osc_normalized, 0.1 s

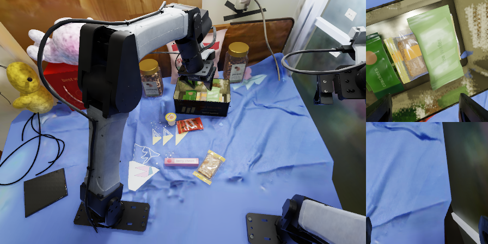R 236 -310 237, 38 -13 -92, -6 -99 11, 97. L 407 4 114, 9 -26 -96, -35 -91 21, 61. Camera -76 -2 542, 60 10 -79, 10 -99 -5

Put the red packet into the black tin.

[0.000, 0.000, 0.000, 0.000, 0.000, 0.000, -1.00, -0.059, 0.054, -0.004, -0.020, -0.040, -0.102, -0.24]
